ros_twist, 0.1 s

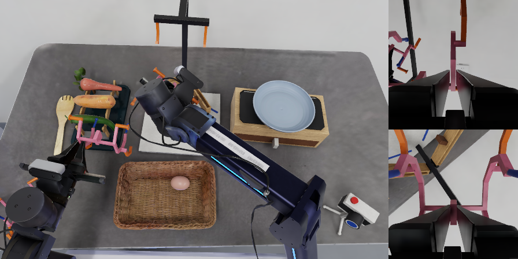R 428 48 278, 85 5 -53, 30 78 55, 8. L 272 252 269, 98 -15 -10, 15 99 0, 6. Camera -3 5 860, 48 -3 -88, 2 -100 4

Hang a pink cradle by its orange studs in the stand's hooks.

right_twist: {linear: {x: -0.086, y: -0.032, z: 0.204}, angular: {x: -1.38, y: -0.60, z: 0.38}}
right_gripper: {position: 0.000}
left_twist: {linear: {x: 0.000, y: 0.000, z: 0.000}, angular: {x: 0.00, y: 0.00, z: 0.00}}
left_gripper: {position: 0.000}
